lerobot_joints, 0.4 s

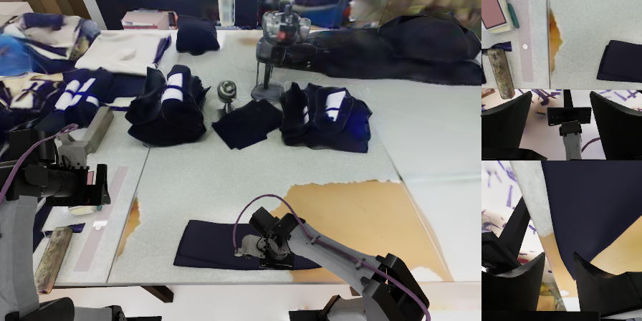R joints 41 83 53 -59 0 -42, 174 -191 78, 3 1 -100, 99 -13 2, 41. L joints 11 84 111 -87 6 10, 275 348 327, 51 -1 -86, -2 -100 0, 87. Camera -60 -41 883, 63 -2 -77, -3 -100 0
{"right_j1.pos": 40.9, "right_j2.pos": 82.6, "right_j3.pos": 53.4, "right_j4.pos": -59.2, "right_j5.pos": 0.2, "right_j6.pos": -41.6, "right_grip.pos": 48, "left_j1.pos": 10.6, "left_j2.pos": 84.4, "left_j3.pos": 111.0, "left_j4.pos": -86.6, "left_j5.pos": 6.1, "left_j6.pos": 10.0, "left_grip.pos": 100}

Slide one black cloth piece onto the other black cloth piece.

{"right_j1.pos": 29.3, "right_j2.pos": 76.8, "right_j3.pos": 56.9, "right_j4.pos": -62.8, "right_j5.pos": 1.1, "right_j6.pos": -34.7, "right_grip.pos": 48, "left_j1.pos": 10.6, "left_j2.pos": 84.4, "left_j3.pos": 111.0, "left_j4.pos": -86.6, "left_j5.pos": 6.1, "left_j6.pos": 10.0, "left_grip.pos": 100}
